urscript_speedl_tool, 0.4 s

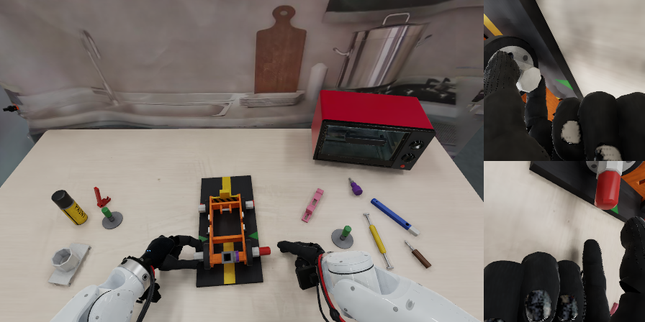R 95 653 296, -79 10 60, -24 -96 -16, 28, tips -7 -135 193, 0 -176 189, -4 -127 90, 6 -125 86, 10 -127 69. L -123 654 277, 87 48 -6, -7 25 97, 17, tips -19 144 188, -17 165 179, -11 134 94, -1 132 79, 10 126 67. Camera 699, -1 73 68, 100 2 0

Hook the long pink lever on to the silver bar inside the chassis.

speedl(in_tool([-0.073, -0.011, 0.000, 0.19, 0.28, -0.60]), a=5) # right
rq_move(180) # right
set_thumb([0.000, 0.000, 0.000]) # right
set_index([0.000, 0.000, 0.000]) # right
set_middle([0.000, 0.000, 0.000]) # right
set_ring([0.000, 0.000, 0.000]) # right
set_little([0.000, 0.000, 0.000]) # right
speedl(in_tool([0.000, 0.000, 0.000, 0.00, 0.00, 0.00]), a=5) # left
rq_move(255) # left
set_thumb([0.000, 0.000, 0.000]) # left
set_index([0.000, 0.000, 0.000]) # left
set_middle([0.000, 0.000, 0.000]) # left
set_ring([0.000, 0.000, 0.000]) # left
set_little([0.000, 0.000, 0.000]) # left
